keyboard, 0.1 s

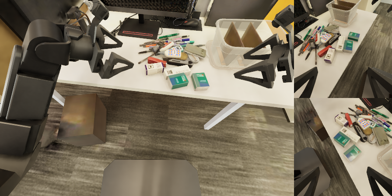R 265 262 256, -57 71 41, 59 0 81, 85. L -65 256 290, 79 50 36, 41 1 -91, 89. Base. Camera 461, 0 87 50, 100 0 0

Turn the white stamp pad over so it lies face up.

B 5 0 0.1
